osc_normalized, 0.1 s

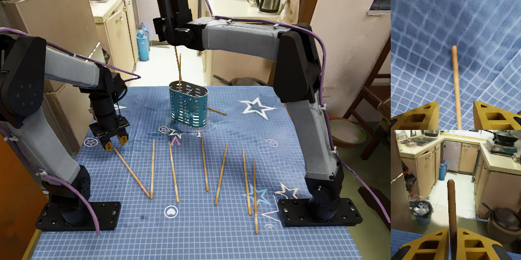R 459 82 357, 98 13 -14, 15 -98 12, 4. L 224 265 55, 1 -1 -100, 57 -82 1, 26. Camera -319 21 582, 76 -2 -65, -2 -100 0

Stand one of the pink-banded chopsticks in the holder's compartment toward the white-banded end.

[0.002, -0.001, -0.003, -0.004, 0.001, 0.005, 1.00, 0.000, 0.000, 0.000, 0.000, 0.000, 0.000, 0.43]
